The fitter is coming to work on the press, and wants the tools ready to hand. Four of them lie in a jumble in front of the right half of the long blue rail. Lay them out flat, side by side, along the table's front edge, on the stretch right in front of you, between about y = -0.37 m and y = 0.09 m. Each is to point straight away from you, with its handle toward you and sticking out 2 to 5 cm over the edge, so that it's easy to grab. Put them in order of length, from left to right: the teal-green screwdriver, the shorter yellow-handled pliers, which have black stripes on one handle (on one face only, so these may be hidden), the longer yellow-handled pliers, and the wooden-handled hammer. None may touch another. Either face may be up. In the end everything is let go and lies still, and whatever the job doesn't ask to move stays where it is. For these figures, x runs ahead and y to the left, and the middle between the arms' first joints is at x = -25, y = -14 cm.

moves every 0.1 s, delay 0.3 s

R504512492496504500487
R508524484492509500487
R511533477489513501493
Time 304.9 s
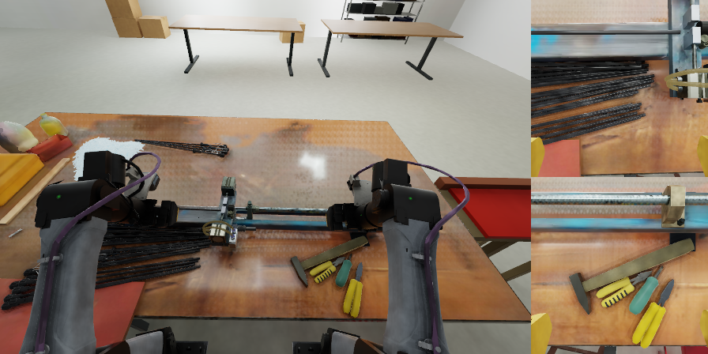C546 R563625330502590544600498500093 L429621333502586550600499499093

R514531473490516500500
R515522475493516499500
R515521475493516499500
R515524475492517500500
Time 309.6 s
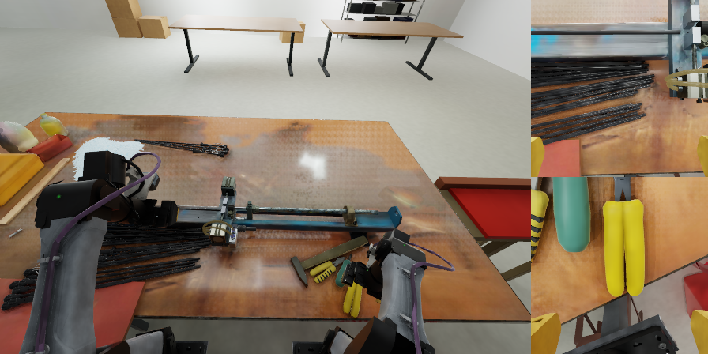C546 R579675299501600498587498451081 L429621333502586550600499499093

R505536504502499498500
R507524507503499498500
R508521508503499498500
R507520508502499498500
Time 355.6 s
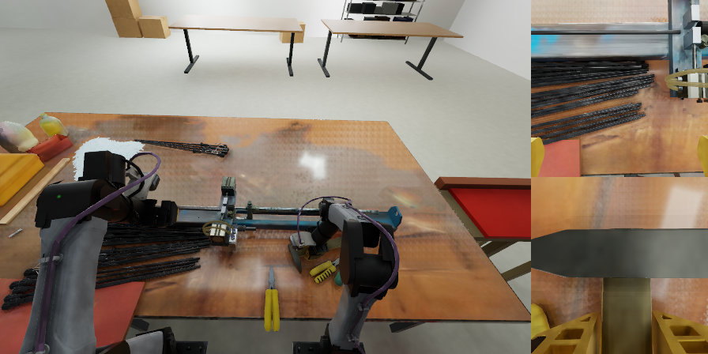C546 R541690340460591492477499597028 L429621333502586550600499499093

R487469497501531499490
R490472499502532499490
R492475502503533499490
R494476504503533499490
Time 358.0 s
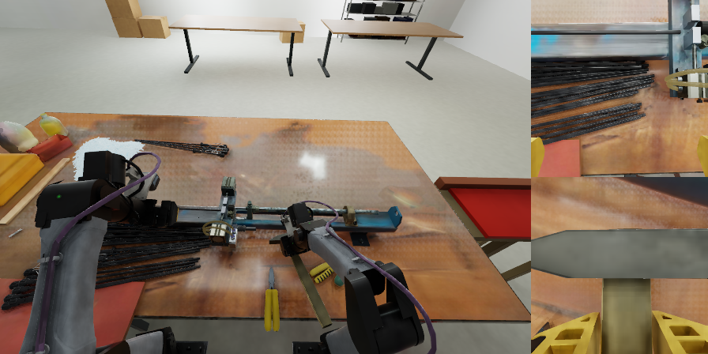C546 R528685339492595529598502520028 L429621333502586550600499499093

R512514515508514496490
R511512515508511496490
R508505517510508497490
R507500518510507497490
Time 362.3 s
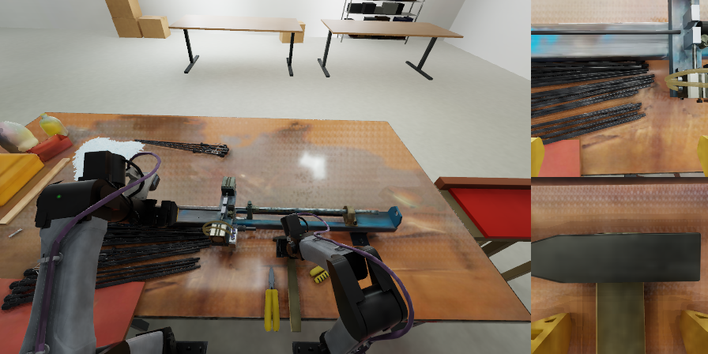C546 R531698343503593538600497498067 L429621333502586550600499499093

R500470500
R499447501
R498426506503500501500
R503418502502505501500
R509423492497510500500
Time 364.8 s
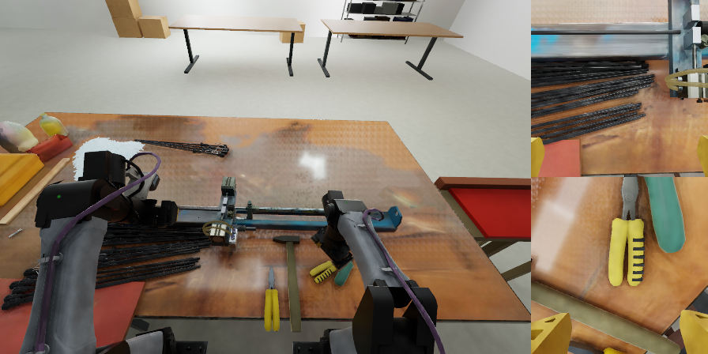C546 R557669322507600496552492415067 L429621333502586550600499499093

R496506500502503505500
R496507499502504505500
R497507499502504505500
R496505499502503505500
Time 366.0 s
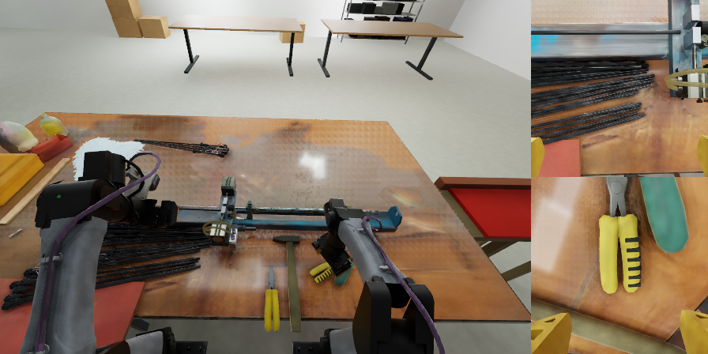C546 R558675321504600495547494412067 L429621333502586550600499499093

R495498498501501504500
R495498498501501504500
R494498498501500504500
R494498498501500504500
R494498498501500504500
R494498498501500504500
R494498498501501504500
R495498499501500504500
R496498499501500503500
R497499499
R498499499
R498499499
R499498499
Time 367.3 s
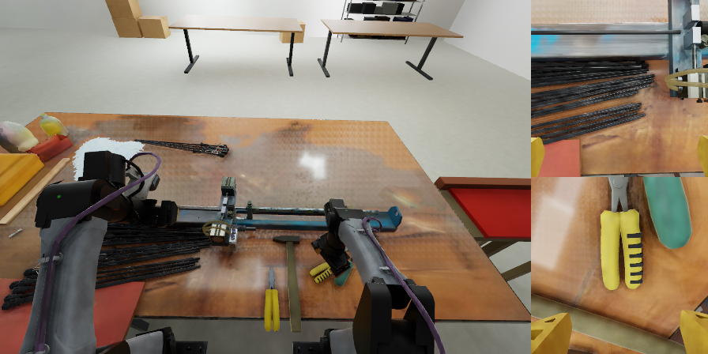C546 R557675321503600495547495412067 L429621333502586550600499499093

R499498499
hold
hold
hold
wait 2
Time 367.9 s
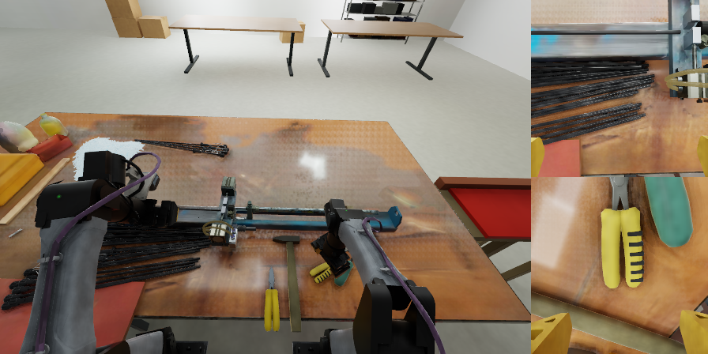C546 R557675321502600496547495412067 L429621333502586550600499499093

hold
hold
hold
R499511500499500500510
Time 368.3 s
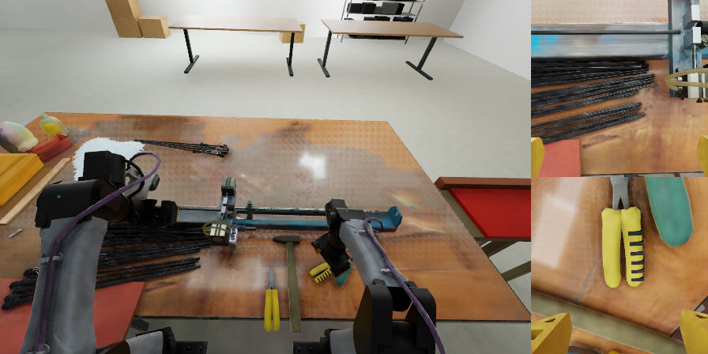C546 R557675321501600496547496412067 L429621333502586550600499499093

R499522500499499501510
R499535502500499501506
R499540506
R499539509
R500529512
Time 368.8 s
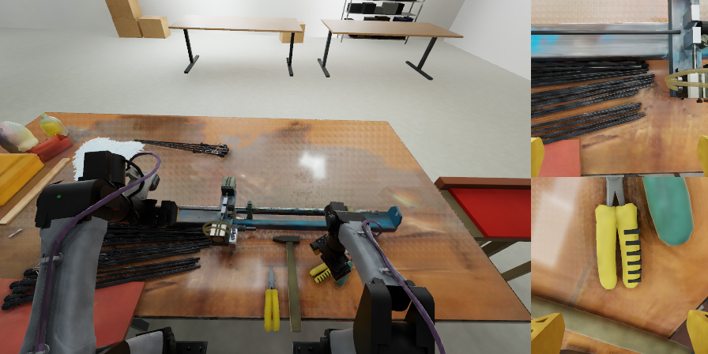C546 R556679319501600494547495412076 L429621333502586550600499499093

R500525512
R500522511
R499524507
R499522505
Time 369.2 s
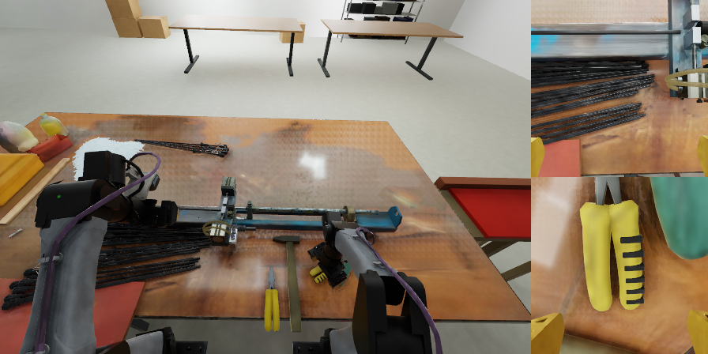C546 R556688320500600496547496412076 L429621333502586550600499499093

R499519505
R499514506
R499514505
R499515504
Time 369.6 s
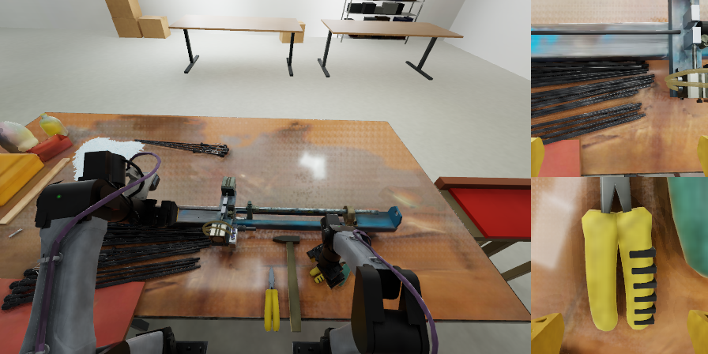C546 R556693320500600497547497412076 L429621333502586550600499499093

R499517502
R499517501
R499514502
R499511502
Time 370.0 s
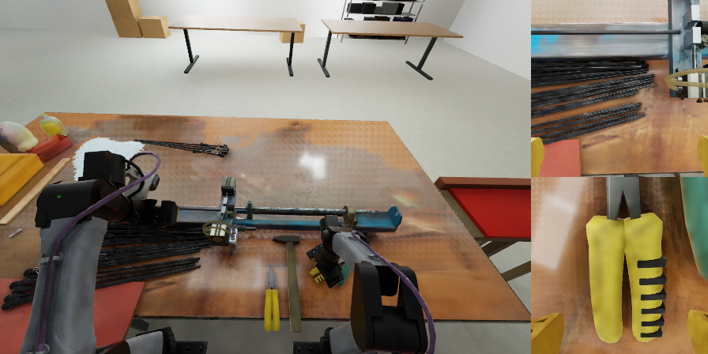C546 R556696321500600497547497412076 L429621333502586550600499499093

R499509502
R499508501
R499508500497498501500
R499508500497498501500
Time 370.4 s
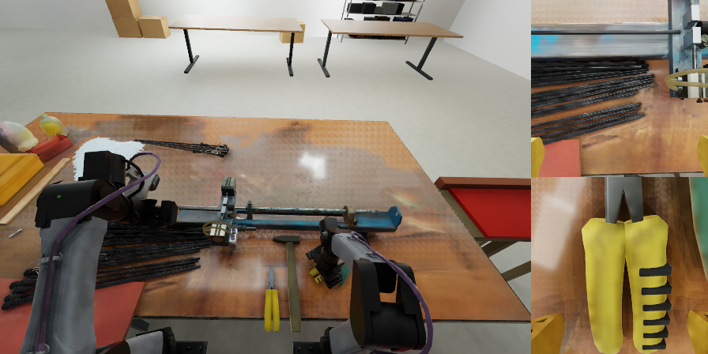C546 R556697321500600498547498412076 L429621333502586550600499499093

R499508500497498500500
R499507500
R500507500
R500507500
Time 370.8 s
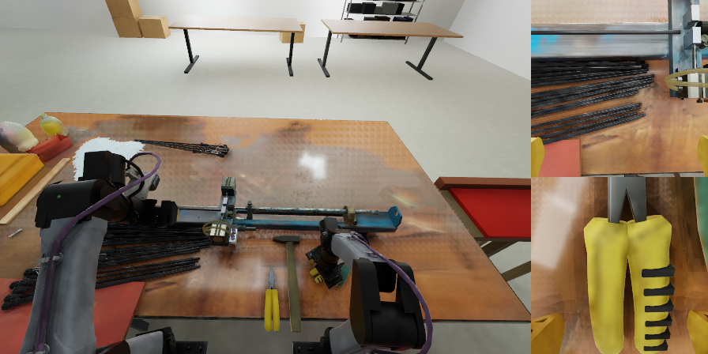C546 R556697321500600498547498412076 L429621333502586550600499499093

R500507500
R500507500
R500507500
R500505501
R500503502
R500500503
R499500503
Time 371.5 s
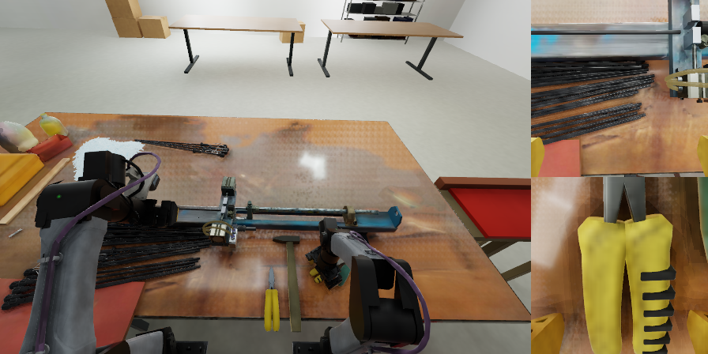C546 R556699320500600495548496412076 L429621333502586550600499499093

R499500503
R499500503
R500500503
R500500503
R500500503
R499500503
R499500503
R499500503501500500460
R500500503501500500460
R500500502500500500460
R500500501500500500460
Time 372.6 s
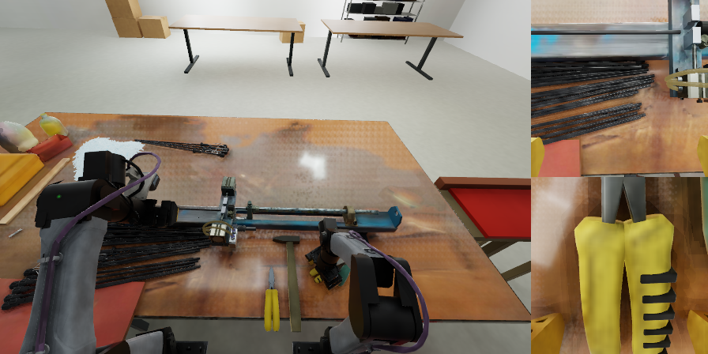C546 R556699321500600495548496412054 L429621333502586550600499499093

R499500502500500500460
R499500502500500500460
R500487503
R500474503
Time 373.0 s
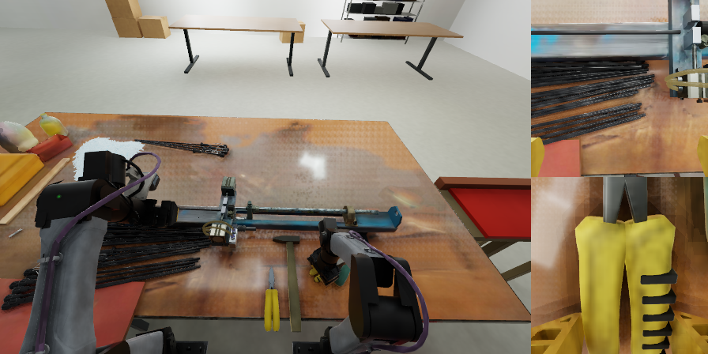C546 R556699321500600495548496412049 L429621333502586550600499499093

R491457501500496500490
R482442498501491500490
R470449490501486500490
R461462481501482500490
R465478476498484499490
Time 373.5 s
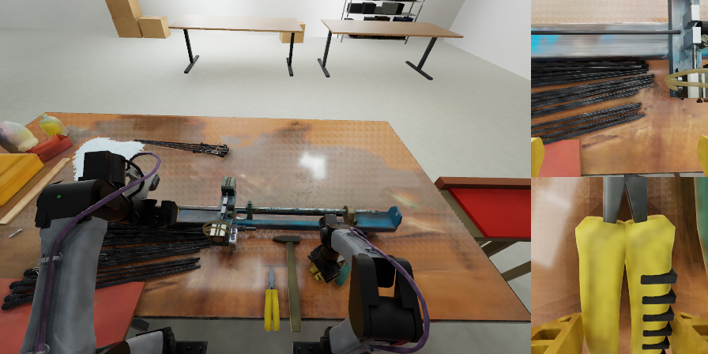C546 R553690323500600496552497414049 L429621333502586550600499499093

R466487475498485499490
R466491475499485499490
R469492477500487500490
R468492476500488500490
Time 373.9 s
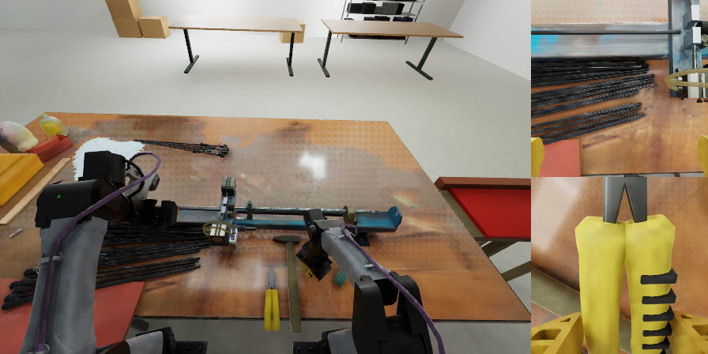C546 R541684318501600496569497428049 L429621333502586550600499499093

R468492476500488500490
R469493477500489499490
R469493476500489499490
R469493475500489499490
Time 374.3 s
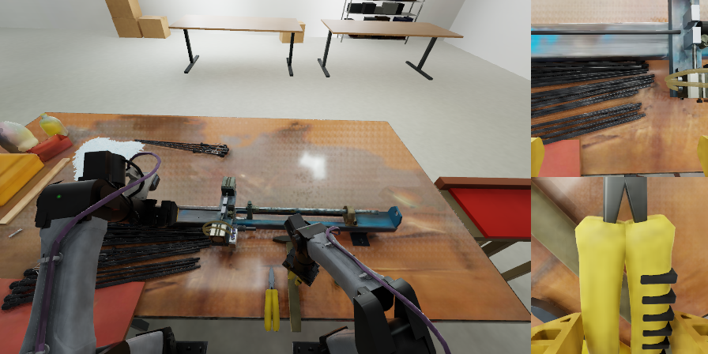C546 R530684313501600496580497440049 L429621333502586550600499499093

R472493477501489499490
R471492476501489500490
R470492477501489500490
R470492479501490500490
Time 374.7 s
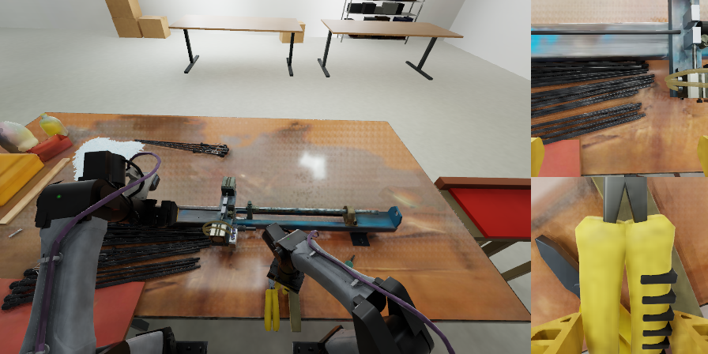C546 R517684305502600497591497459049 L429621333502586550600499499093

R467492479501489500490
R464491481501489500490
R465491482501489500490
R464493481502489500490
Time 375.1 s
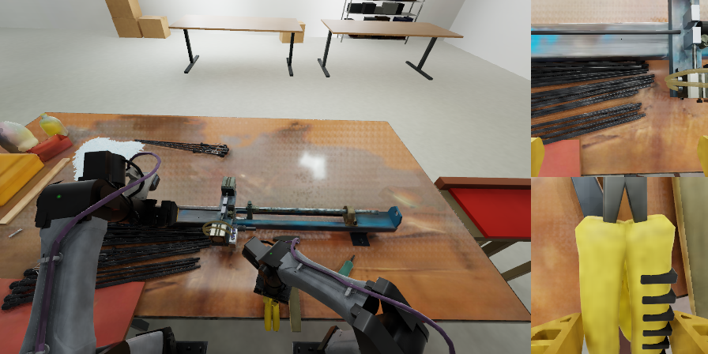C546 R509684298503600497596496473049 L429621333502586550600499499093

R464496481502488500490
R465497482502489500490
R473507489502493501490
R480514496503497502490
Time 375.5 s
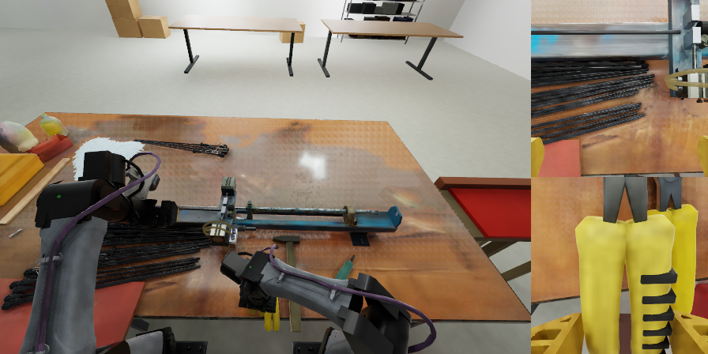C546 R497685290505600497600495493049 L429621333502586550600499499093

R485519500503500502490
R489520499502500502490
R493518499
R494514500502501501490
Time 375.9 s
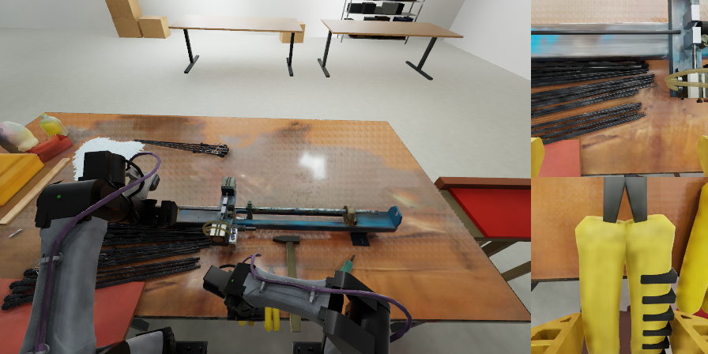C546 R491688287504600497600496500049 L429621333502586550600499499093

R495511500502502502490
R496510500502502501490
R498509500
R498509500
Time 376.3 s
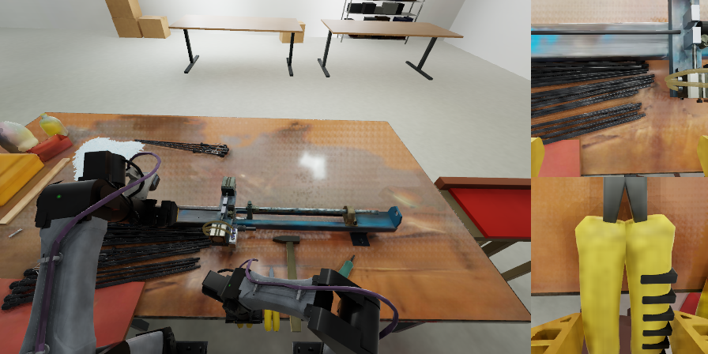C546 R490694287504600498600496501049 L429621333502586550600499499093

R498509500
R499507499
R499505499
R499502499
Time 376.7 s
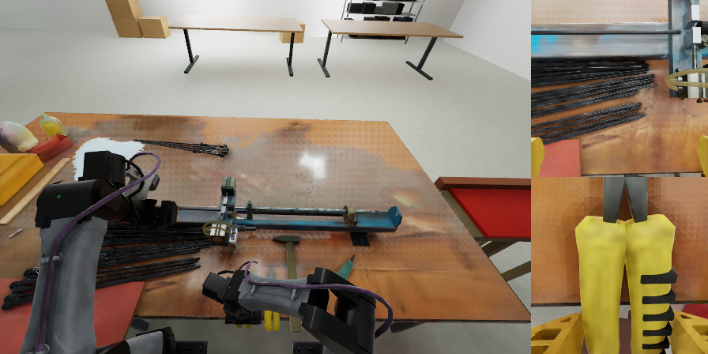C546 R490697287504600498600496501049 L429621333502586550600499499093

hold
hold
hold
hold
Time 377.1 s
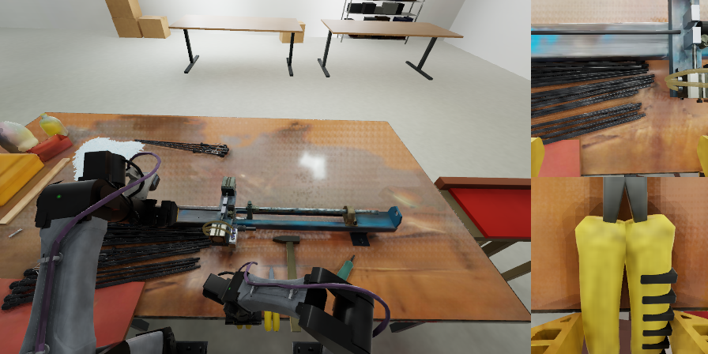C546 R489698287503600498600497501049 L429621333502586550600499499093

hold
hold
R501501502
R501501502
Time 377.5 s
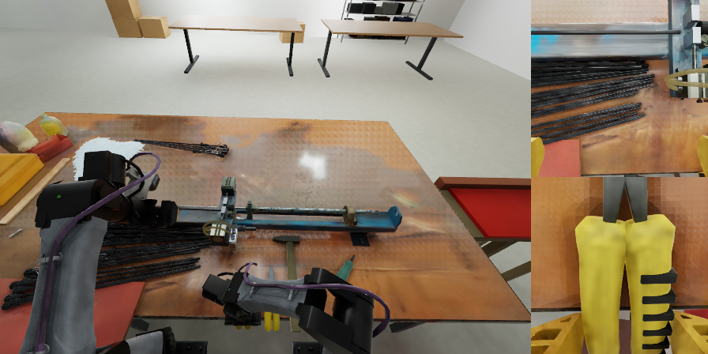C546 R489698286503600498600497500049 L429621333502586550600499499093

R501500502
R501500502
R501500502
R501500502
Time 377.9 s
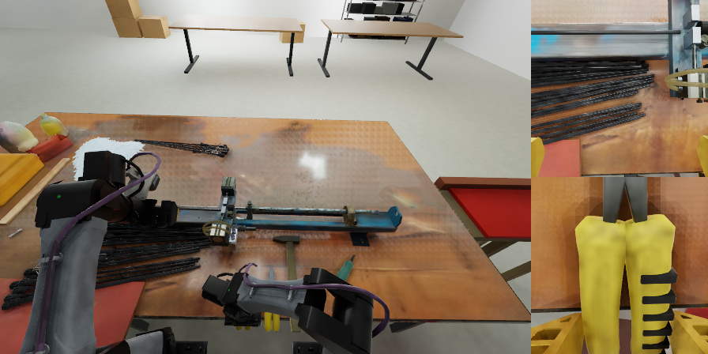C546 R489698286503600498600497499049 L429621333502586550600499499093

R501500502
R501500502
R501500502
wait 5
R500499500500499500518
